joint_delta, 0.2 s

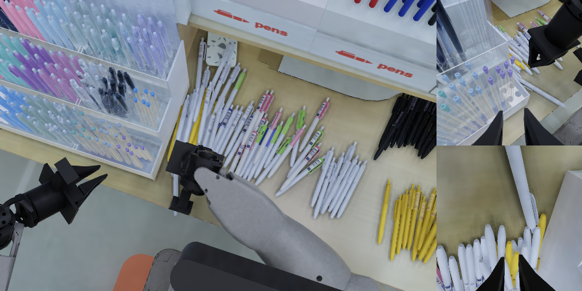R joints -20 -11 64 106 78 22 85, 365 187 56, 26 23 -94, -5 97 23, 14. L joints -58 17 35 -139 16 20 47, 255 328 181, 71 -49 -50, -57 -82 -1, 20. Camera 154 53 1193, 22 7 -97, 32 -95 0

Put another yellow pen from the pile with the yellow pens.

R489514493466497507483501 L502501503500503501501501
